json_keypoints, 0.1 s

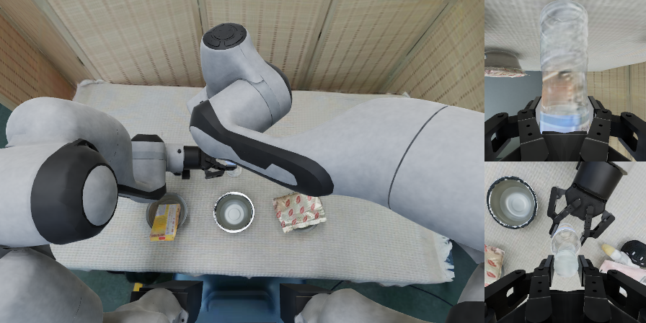R 469 42 264, 0 0 -100, 84 54 0, 28. L 468 48 112, 13 -96 -26, 99 13 0, 52. Camera 143 7 875, 38 1 -92, 3 -100 1
{"right": {"points": [469.6, 42.0, 384.0, 449.1, 28.7, 264.1, 489.9, 54.9, 264.0]}, "left": {"points": [452.6, 163.3, 143.4, 503.5, 53.1, 112.4, 432.3, 43.6, 112.5]}}

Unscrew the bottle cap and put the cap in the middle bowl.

{"right": {"points": [469.4, 42.4, 383.9, 460.7, 36.6, 264.0, 477.8, 47.6, 263.9]}, "left": {"points": [452.6, 163.3, 143.3, 487.4, 51.0, 112.5, 448.4, 45.8, 112.5]}}
